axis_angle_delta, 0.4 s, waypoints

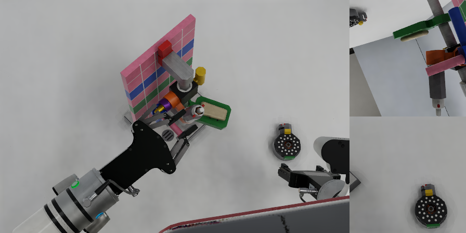R 243 -210 66, 51 -2 -86, -19 -98 -10, 61. L 302 11 260, 51 -86 -1, 81 48 34, 20. Camera 100 55 831, 35 -6 -93, -16 -99 0

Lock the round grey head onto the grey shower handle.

right position: -0.2 -1.1 -1.3; rotation: -0.88 0.16 0.44 5.9; gripper: 6.2
left position: 0.0 0.0 0.0; gripper: 2.1
